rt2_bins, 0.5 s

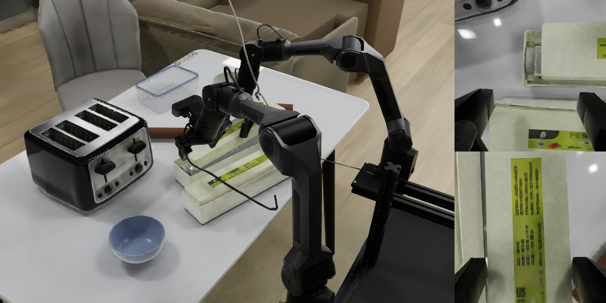R 406 -79 119, 6 28 -96, 94 -34 -4, 70. L 399 105 160, 41 -13 -90, -32 -95 -1, 71. Camera -233 948 939, 43 -67 -60, -84 -54 0

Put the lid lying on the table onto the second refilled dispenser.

0 122 130 117 125 132 127 93 128 128 128 128 128 128 51
